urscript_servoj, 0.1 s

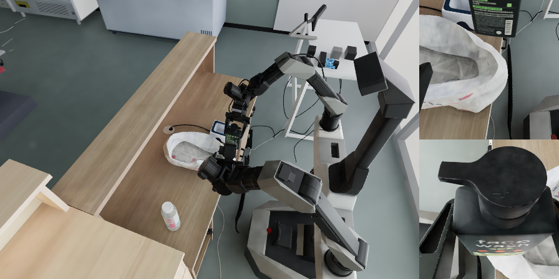R joints 22 129 -93 7 51 -44, 423 -30 231, 8 90 -44, 99 -10 -2, 62. L joints -14 126 -83 6 -60 53, 412 89 241, 8 -92 -37, -100 -8 -1, 105. Camera 355 597 982, 16 -60 -78, -97 -25 -1
servoj([0.3883, 2.2537, -1.6171, 0.1270, 0.8898, -0.7708]) # right
rq_move(104) # right
servoj([-0.2363, 2.1971, -1.4570, 0.1112, -1.0397, 0.9226]) # left
rq_move(0) # left

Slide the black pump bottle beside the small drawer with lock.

servoj([0.4215, 2.2995, -1.7196, 0.2030, 0.8993, -0.8020]) # right
rq_move(204) # right
servoj([-0.2622, 2.3402, -1.7613, 0.3914, -1.0767, 1.0471]) # left
